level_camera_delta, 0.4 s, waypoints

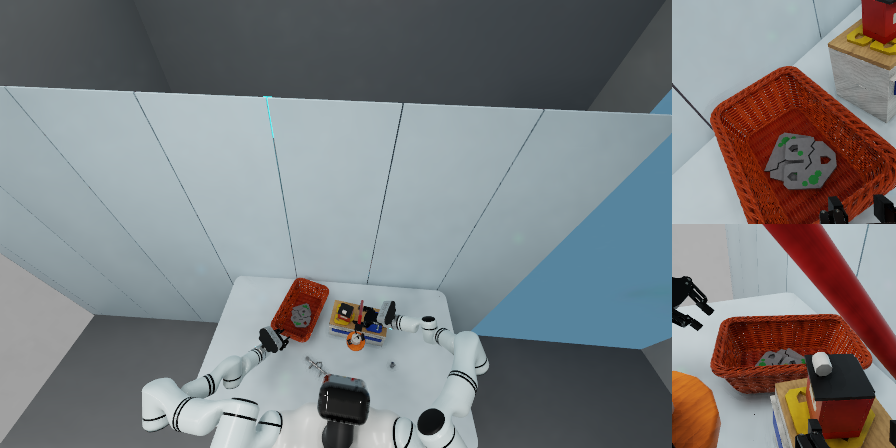R 124 1144 507, -74 56 37, 45 0 89, 61. L -207 1189 436, 34 70 63, 65 30 -69, 33. Camera 1340, 1 73 68, 100 -2 0

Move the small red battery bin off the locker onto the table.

R500500500500500500501 L504500440477460474501
